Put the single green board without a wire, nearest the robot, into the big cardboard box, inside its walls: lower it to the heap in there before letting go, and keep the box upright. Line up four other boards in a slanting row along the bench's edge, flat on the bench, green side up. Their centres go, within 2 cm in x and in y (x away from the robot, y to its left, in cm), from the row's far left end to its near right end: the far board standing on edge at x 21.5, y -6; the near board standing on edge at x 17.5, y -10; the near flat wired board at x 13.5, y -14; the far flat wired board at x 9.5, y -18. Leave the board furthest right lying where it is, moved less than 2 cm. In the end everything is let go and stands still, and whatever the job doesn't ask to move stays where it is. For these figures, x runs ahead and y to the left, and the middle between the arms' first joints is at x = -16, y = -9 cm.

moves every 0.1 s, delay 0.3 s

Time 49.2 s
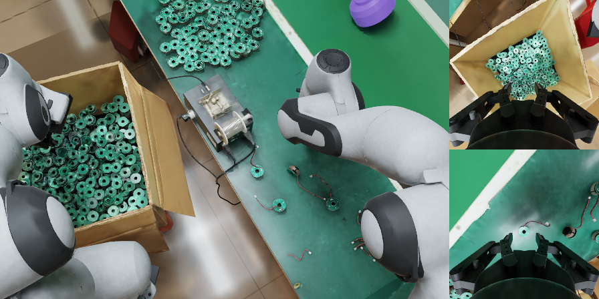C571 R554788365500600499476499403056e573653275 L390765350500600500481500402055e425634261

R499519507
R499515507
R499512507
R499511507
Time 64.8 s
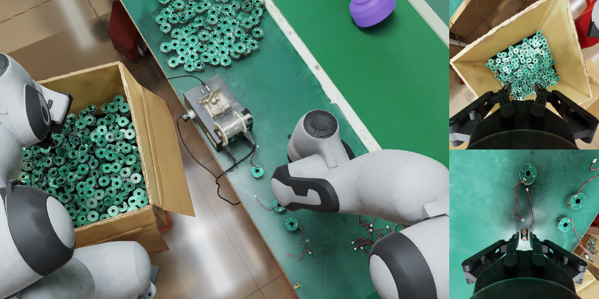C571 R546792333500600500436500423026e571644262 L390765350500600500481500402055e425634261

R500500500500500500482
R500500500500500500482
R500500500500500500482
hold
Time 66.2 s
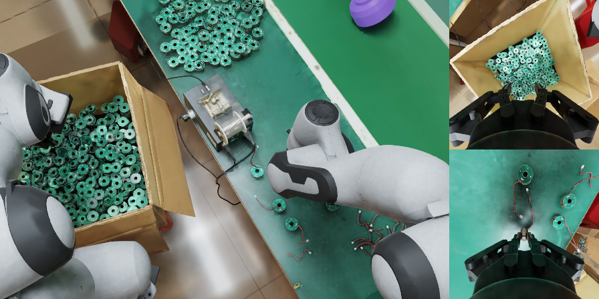C571 R543789332495599488440487421018e572644262 L390765350500600500481500402055e425634261

R496499495495496503490
R496499495496497503490
R497497495497497503490
R499496497498498502490
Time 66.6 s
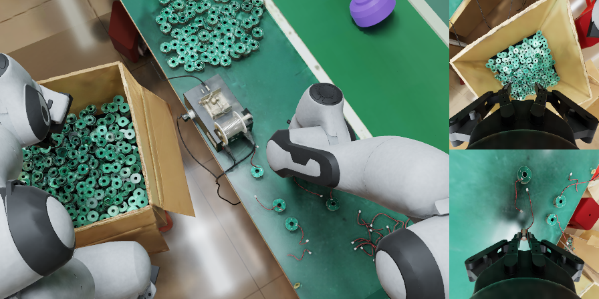C571 R542787333492598482443481420018e573644263 L390765350500600500481500402055e425634261

R500497499
R501497499
hold
hold
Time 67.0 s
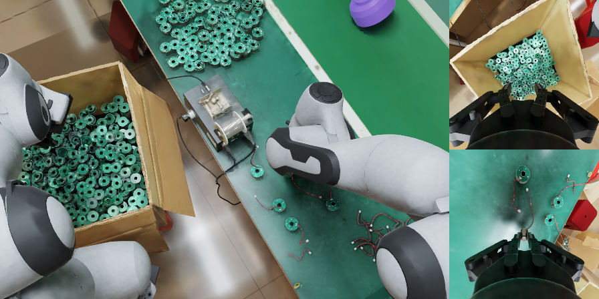C571 R541787332490597480445477420018e574644263 L390765350500600500481500402055e425634261

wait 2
R494499493494498503490
R488498488488495507490
R483500485484492510490
R481504487482491511490
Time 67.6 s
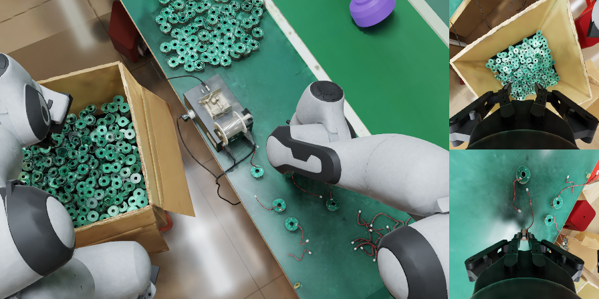C571 R541786331489597478446476420018e574645264 L390765350500600500481500402055e425634261

R480510489481491511490
R479514490480491512490
R480517492481492511490
R482517494483493510490
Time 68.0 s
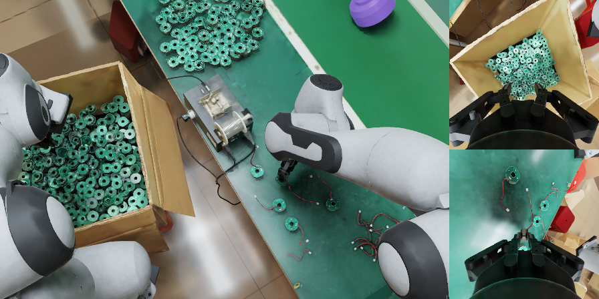C571 R536784325483590460456457421018e575647267 L390765350500600500481500402055e425634261

R484516497486494509490
R489513500490496506490
R492512502492497505490
R495512502493497504490
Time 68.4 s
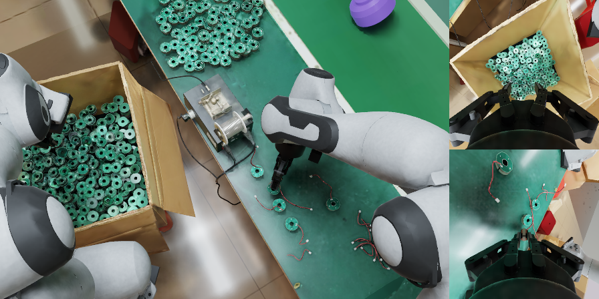C571 R530787321478579443468439428018e576653275 L390765350500600500481500402055e425634261

R496512501492497504490
R496513501492497503490
R498514502493497503490
R499516502493497503490
